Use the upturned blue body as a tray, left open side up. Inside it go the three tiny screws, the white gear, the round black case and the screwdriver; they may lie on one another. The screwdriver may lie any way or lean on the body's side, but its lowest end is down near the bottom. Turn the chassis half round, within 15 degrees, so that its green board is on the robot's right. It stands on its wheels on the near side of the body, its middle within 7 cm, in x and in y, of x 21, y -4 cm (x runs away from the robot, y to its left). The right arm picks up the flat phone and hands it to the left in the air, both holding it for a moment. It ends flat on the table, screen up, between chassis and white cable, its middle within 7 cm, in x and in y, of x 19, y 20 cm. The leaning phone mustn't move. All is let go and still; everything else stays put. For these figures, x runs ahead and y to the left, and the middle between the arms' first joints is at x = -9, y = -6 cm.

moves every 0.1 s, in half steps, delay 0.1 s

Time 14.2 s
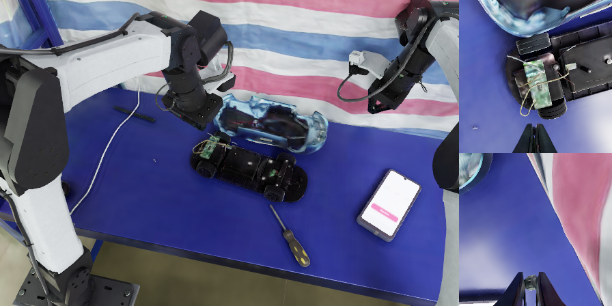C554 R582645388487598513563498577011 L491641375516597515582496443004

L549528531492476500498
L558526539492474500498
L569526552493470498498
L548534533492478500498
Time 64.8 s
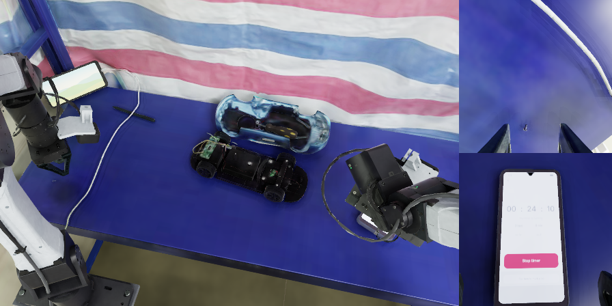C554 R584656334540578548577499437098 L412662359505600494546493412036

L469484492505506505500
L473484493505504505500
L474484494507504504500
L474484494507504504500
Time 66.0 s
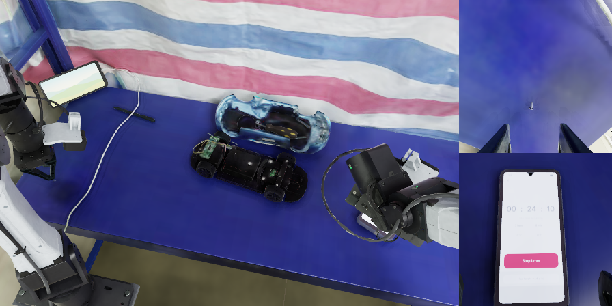C554 R584656334540578548577499437098 L406662358502600495541495409036

L496488499
L498494499
hold
hold
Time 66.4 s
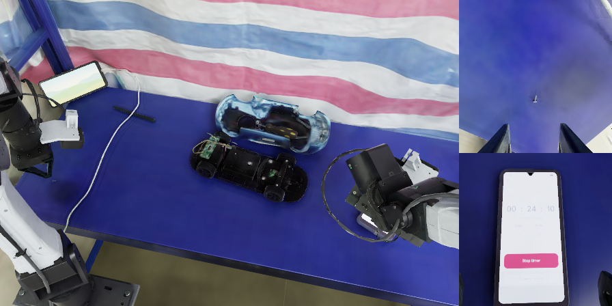C554 R584656334540578548577499437098 L405660358501600497542497409036

hold
L500518500
L502532499
L503542497
L503534495
L503534495
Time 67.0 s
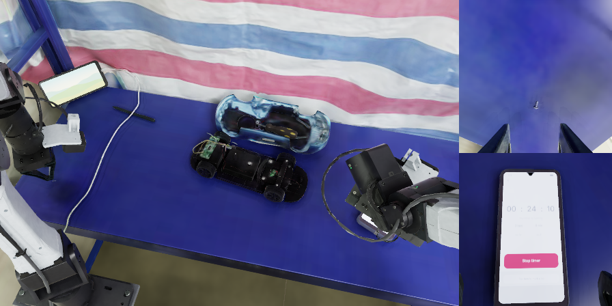C554 R584656334540578548577499437098 L405664358500600499542499409036

L503534497
L503538495495500497500
L503538495493500498500
L505532495493500498500
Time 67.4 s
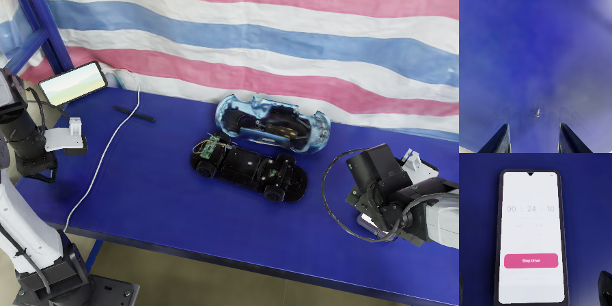C554 R584656334540578548577499437098 L405667358500600500542500409036

L503532495493500498500
L503534495495500497500
L505532495493500496500
L506526492493500496500
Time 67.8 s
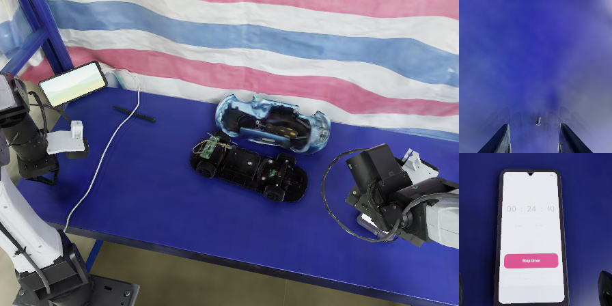C554 R584656334540578548577499437098 L405669358500600500542500409036

L505522495495500497500
L503520497
L503518497
L503516497495500497500
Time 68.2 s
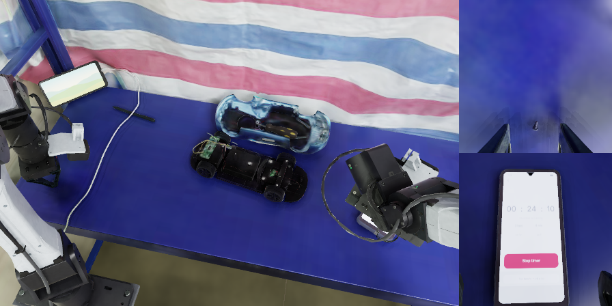C554 R584656334540578548577499437098 L405670358500600499542499409036

L503514497
L504508499
L502504499
hold
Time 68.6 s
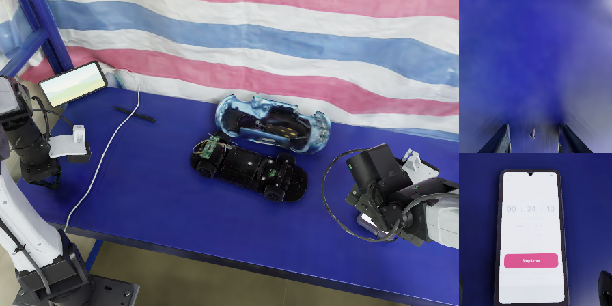C554 R584656334540578548577499437098 L405671357501600497542497409036

hold
L502502499499500498465
L502502499499500498465
L503502497499500498489
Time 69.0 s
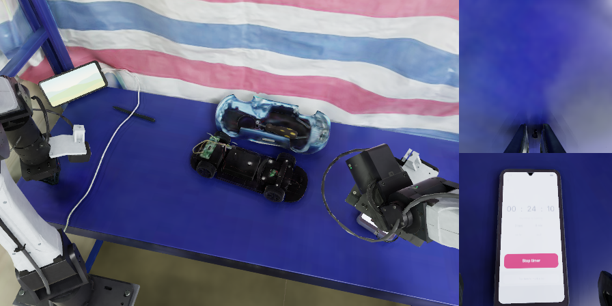C554 R584656334540578548577499437098 L405671357501600498542498409003

L501500498
L504500499
L502500499
L504466499
L504430499
L520396520
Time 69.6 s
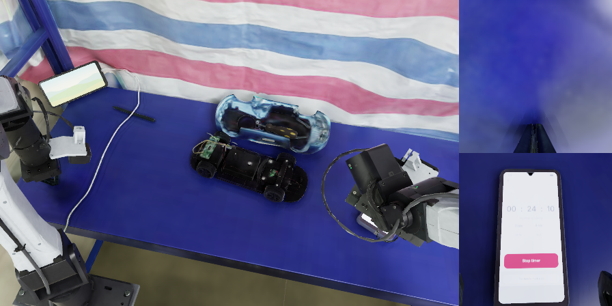C554 R584656334540578548577499437098 L407670353505599490541489410003

L528368553519500508498
L549362560521498509498
L562368554519496508498
L540406543519494508498
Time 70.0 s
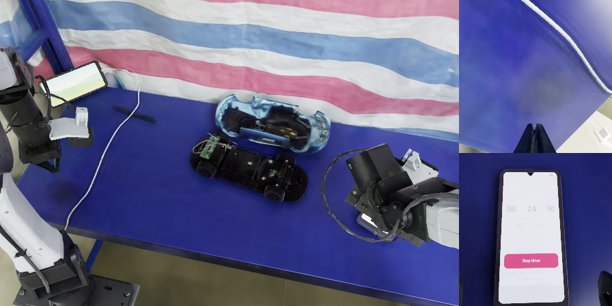C554 R584656334540578548577499437098 L413655356504599490539489409003

L517440535518492506498
L502462522516494504498
L501466520514496505498
L499466521514498505498
